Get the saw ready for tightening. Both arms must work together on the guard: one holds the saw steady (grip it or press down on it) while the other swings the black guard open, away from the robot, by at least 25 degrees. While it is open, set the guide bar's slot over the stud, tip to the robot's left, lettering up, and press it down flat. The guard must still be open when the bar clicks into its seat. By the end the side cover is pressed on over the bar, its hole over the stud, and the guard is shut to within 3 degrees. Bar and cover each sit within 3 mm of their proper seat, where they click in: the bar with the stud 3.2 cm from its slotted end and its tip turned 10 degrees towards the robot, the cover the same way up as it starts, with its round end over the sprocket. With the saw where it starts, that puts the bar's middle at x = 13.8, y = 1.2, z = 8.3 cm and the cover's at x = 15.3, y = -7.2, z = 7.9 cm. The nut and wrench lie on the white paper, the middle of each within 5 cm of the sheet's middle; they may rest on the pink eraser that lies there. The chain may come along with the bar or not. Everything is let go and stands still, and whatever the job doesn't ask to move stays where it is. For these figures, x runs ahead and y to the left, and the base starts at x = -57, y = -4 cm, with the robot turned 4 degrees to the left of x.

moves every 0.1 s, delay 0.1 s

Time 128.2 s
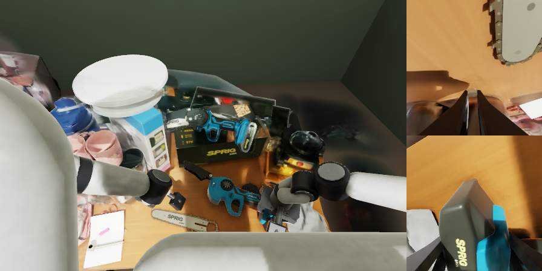C546 R553653315500600501408500538057e616554270 L453658333460591516466501406010e431548288

L468482462499514502492
L460487457501520501492
L455490454501520501492
L457490456500518501492
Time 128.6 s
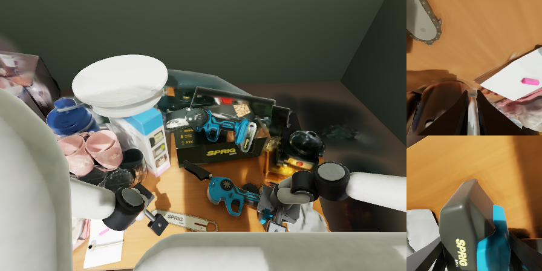C546 R553653315500600501408500538057e616554270 L442653317464590524444499417010e423536279

L473503475501511500492
L486516490501505500492e494511491
L498521497e496520499
L498520492
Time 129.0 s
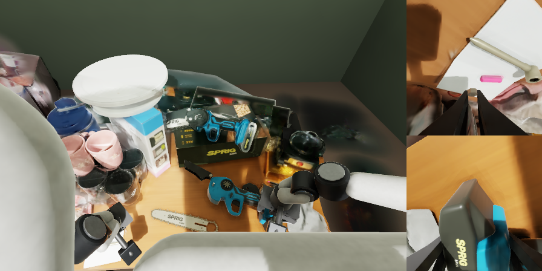C546 R553653315500600501408500539057e616554270 L433655309469590530432501427010e419532271

L495517493
L498514496
L502507499
L499502501
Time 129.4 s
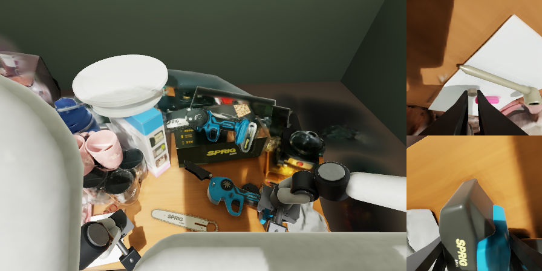C546 R553653315500600501408500539057e616554270 L432661306468590528431499427010e419537272

L498501500
L498501500
hold
hold
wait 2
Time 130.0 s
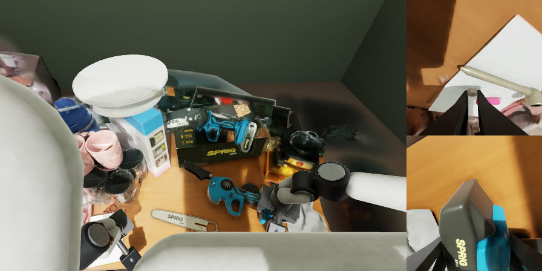C546 R553653315500600501408500539057e616554270 L432661306468590529432499427010e419538272

hold
L500500500500500500514
L500500500500500500514
L500500500500500500511
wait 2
